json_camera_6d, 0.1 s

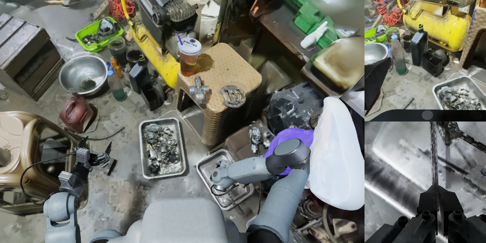R 196 334 1389, 5 29 96, 94 31 -14, 5. L -341 73 1020, 22 -73 65, 97 21 -9, 101. Camera 1474, 1 -43 -90
{"right": {"position": [0.196, 0.334, 1.389], "rotation": [0.337, -0.906, 0.255, 0.940, 0.310, -0.140], "gripper": 0.005}, "left": {"position": [-0.341, 0.073, 1.020], "rotation": [0.070, -0.652, -0.755, 0.973, 0.213, -0.094], "gripper": 0.101}}

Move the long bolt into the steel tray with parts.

{"right": {"position": [0.114, 0.280, 1.415], "rotation": [0.202, -0.943, 0.264, 0.978, 0.209, -0.001], "gripper": 0.000}, "left": {"position": [-0.341, 0.073, 1.020], "rotation": [0.070, -0.652, -0.755, 0.973, 0.213, -0.094], "gripper": 0.101}}
